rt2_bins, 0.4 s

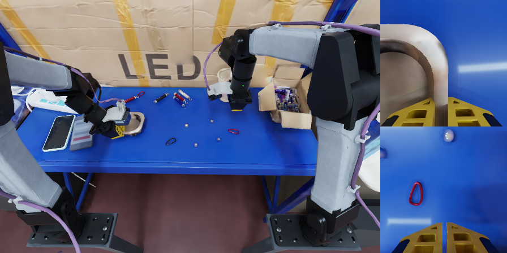R 365 -151 81, -1 0 -100, 100 0 -1, 0. L 295 248 29, -4 -50 -87, -100 6 1, 5. Camera -89 -7 542, 63 2 -78, 1 -100 -2

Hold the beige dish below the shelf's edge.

0 128 128 128 128 128 128 255 113 105 155 128 129 129 255
